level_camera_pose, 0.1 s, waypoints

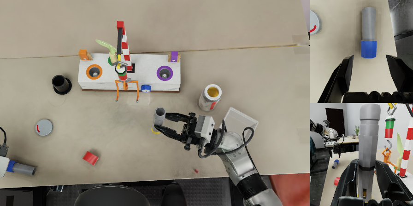R 15 724 176, -94 -18 30, 30 4 95, 25. L -418 863 91, 21 98 -1, -23 4 -97, 53. Camera 924, 0 96 29, 100 0 0
R504681294406482530530504595025 L395716273521598499477504403053

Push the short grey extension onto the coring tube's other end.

R504681294407482530530505595000 L395720273521598498477503403053
